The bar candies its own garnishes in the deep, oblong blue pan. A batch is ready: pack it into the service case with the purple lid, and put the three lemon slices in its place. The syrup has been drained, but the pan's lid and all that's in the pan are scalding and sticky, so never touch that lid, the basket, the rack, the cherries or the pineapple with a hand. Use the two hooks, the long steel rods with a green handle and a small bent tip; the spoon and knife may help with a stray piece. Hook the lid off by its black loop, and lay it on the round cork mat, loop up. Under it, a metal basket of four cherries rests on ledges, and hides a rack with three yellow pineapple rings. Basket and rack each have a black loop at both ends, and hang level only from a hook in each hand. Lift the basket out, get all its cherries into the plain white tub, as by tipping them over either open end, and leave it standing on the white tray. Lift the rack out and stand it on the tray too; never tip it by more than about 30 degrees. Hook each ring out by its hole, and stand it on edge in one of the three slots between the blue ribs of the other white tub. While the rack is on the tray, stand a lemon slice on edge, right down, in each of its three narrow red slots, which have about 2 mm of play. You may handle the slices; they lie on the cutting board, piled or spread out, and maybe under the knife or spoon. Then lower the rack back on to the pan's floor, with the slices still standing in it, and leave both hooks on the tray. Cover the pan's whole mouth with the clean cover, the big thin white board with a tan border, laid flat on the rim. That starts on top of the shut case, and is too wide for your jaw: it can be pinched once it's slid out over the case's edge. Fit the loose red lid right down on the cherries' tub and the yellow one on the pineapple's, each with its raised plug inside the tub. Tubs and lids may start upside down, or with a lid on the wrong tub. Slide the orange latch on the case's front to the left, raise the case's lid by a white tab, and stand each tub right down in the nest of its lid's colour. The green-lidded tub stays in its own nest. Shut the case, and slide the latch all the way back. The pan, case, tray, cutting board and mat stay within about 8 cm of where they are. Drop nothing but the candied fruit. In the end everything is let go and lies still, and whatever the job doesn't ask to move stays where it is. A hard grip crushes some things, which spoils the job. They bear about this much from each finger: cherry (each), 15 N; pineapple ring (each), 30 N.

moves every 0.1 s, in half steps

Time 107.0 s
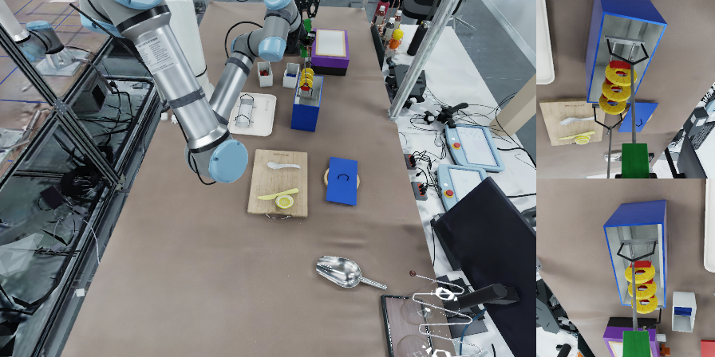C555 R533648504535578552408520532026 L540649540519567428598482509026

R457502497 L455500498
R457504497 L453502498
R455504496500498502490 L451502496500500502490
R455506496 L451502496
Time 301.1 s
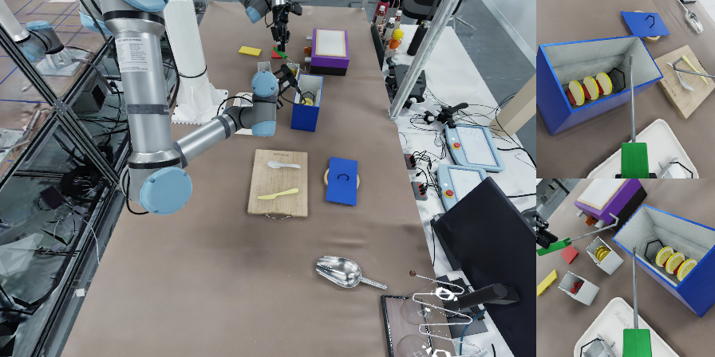C555 R504686481510570571558554439027 L515686560503575434439449439026

R474528483495466474490 L479520511503532473490
R474532483495464472490 L479524509502534471490
R476530487495466474490 L481522506503532473490
R476534489495466474490 L480526504503532473490
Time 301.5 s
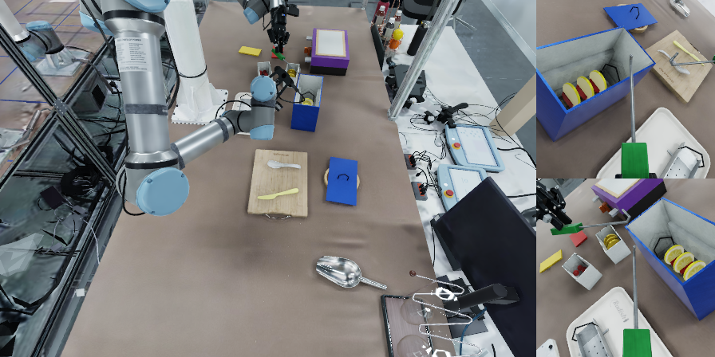C555 R501689479508570571572545447027 L512689562503576435426457447026

R475538491497466474490 L480530503503532475490
R475542493497466474490 L480534503503532475490
R475546495497468476490 L480540501503530477490
R478548499497470478490 L481542496503528477490
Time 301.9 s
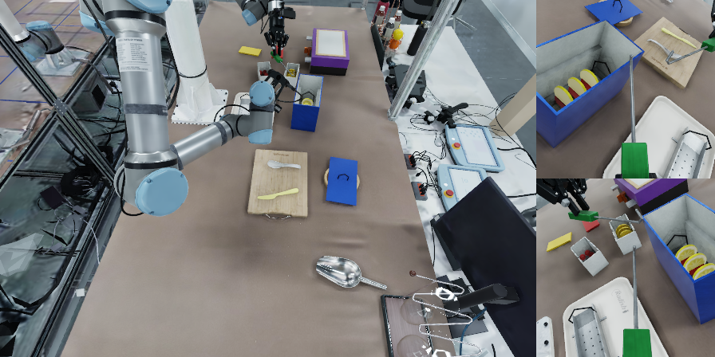C555 R498693478505571571583536458027 L510693562502576436416466457026

R480548501499472478490 L483544494503528479490
R482546502499476480490 L483542492502526482490
R482548504500476482490 L485544492502524482490
R484548504500478482490 L485544490502524482490
